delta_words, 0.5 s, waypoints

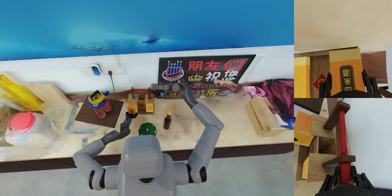R 26 973 717, -69 61 39, 4 -51 86, 25. L -153 1182 625, 13 57 81, -99 0 16, 63. Camera 1249, -2 83 55, 100 2 0

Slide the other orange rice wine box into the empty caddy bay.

R right 1 down 5 near 2 tipright 1 close 25 L away 10 ccw 2 close 41
